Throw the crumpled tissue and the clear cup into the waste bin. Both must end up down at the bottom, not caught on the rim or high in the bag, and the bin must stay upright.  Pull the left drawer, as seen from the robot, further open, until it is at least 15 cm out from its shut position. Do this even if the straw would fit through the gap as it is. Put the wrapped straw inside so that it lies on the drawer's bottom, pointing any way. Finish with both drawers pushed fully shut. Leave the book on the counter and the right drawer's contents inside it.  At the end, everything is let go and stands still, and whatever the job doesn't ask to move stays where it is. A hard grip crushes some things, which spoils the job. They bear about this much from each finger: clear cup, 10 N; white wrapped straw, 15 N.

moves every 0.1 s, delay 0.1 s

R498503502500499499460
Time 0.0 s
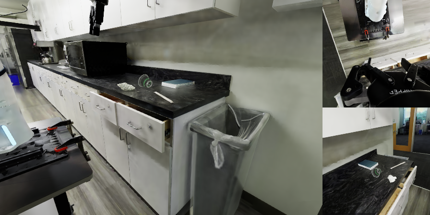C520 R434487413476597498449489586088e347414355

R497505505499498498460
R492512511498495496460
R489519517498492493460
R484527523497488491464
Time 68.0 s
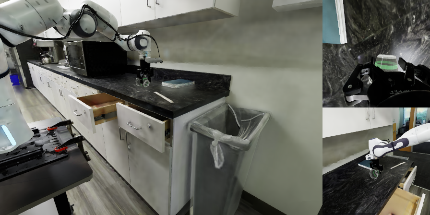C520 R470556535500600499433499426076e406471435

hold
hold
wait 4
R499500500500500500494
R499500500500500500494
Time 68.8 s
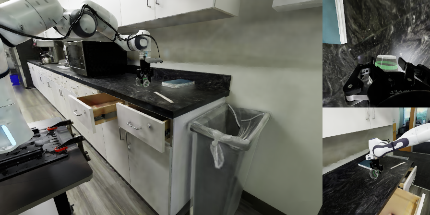C520 R470556535500600499433499426074e406471435

R499500500500500500495
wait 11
R500498500
R500496500
R500492500
R500489500
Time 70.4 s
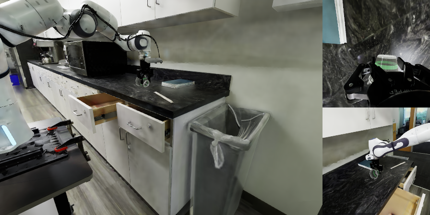C520 R470556535500600499433499426069e406471435

R500490499
R500493499
R499496498
R499498497
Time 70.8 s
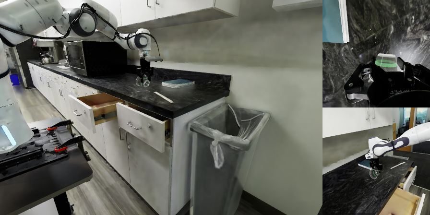C520 R471554535501600500433501426069e405470435

R499499497
R499499497
R499499497
R499499497
R499499498
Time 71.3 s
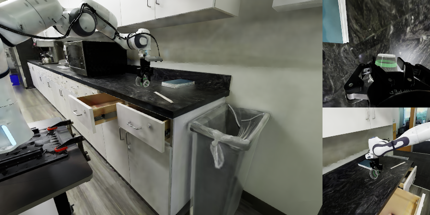C520 R470554535500600500433500426069e405470435

hold
hold
hold
hold
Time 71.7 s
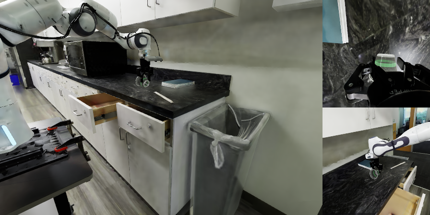C520 R470553535500600499433499426069e405470435

hold
R500502500500500500507
R500504500500500500507
R500507500500500500505
R501509500
R501508501
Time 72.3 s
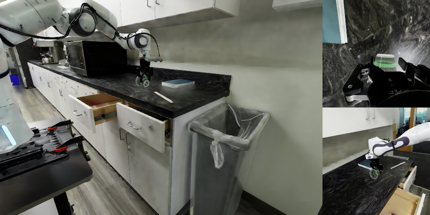C520 R470554534499600499433499426076e405470435

R502506502
R503504503
R503503504502500499493
R504502504502500499493
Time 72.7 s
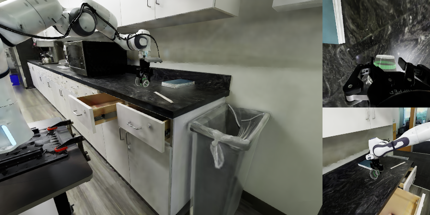C520 R469555534499600498433498426074e405470435

R503502504502500499494
R503502503
R502502502
hold
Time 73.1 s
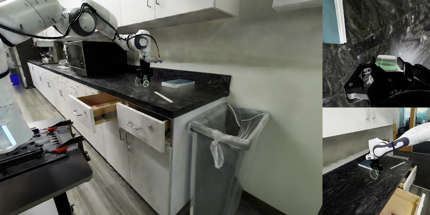C520 R470556534500600499433499426068e405470435

hold
hold
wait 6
R500500501500500500506
R500500501500500500506
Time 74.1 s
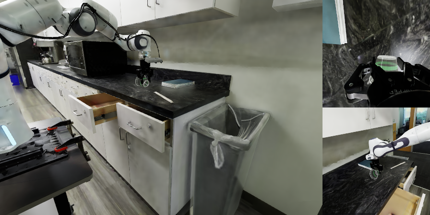C520 R470556534500600500433500426069e405470435

R500500501500500500506
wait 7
R500499501500502500500
R500498501500504500500
R500496500500503500492
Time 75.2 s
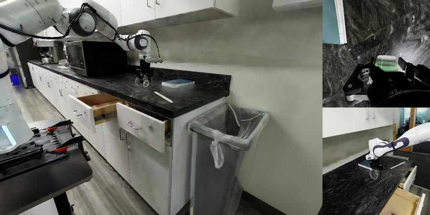C520 R470556535500600500432500427075e405470435

R500495500500502500492
R499494500499501500494
R499494499
R499493499
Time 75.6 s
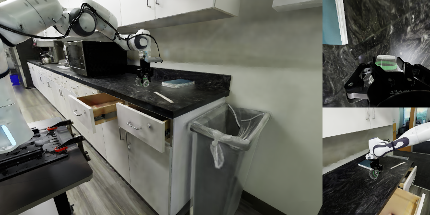C520 R471555535501600500431501428067e405470435

R498494498
R498493498
R498492498
R497490498
